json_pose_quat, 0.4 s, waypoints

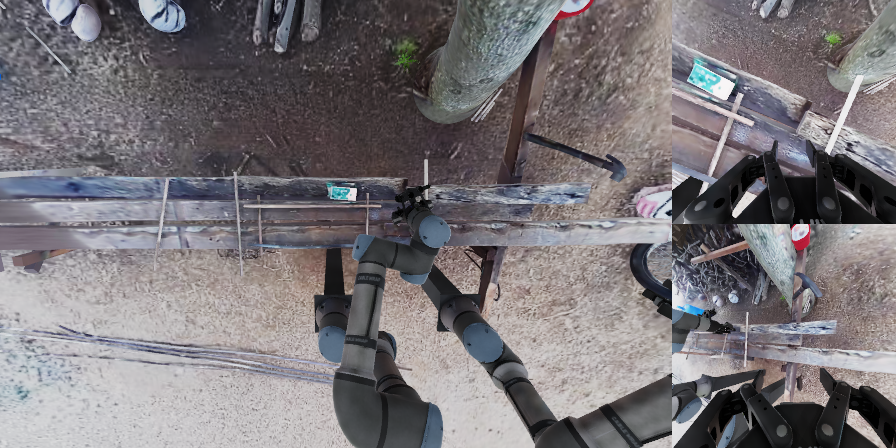R 288 -575 400, 32 38 -87, 12 -93 -36, 87. L 446 -3 68, 6 2 -100, 40 -92 1, 48. Camera 618 251 1147, -21 -1 -98, -1 -100 1
{"right": {"position": [0.288, -0.575, 0.400], "rotation": [0.190, -0.967, -0.028, -0.169], "gripper": 0.087}, "left": {"position": [0.446, -0.003, 0.068], "rotation": [0.004, -0.979, -0.203, -0.031], "gripper": 0.048}}

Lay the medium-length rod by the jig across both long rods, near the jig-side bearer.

{"right": {"gripper": 0.088}, "left": {"position": [0.404, -0.096, 0.063], "rotation": [0.004, -0.998, -0.040, -0.040], "gripper": 0.047}}
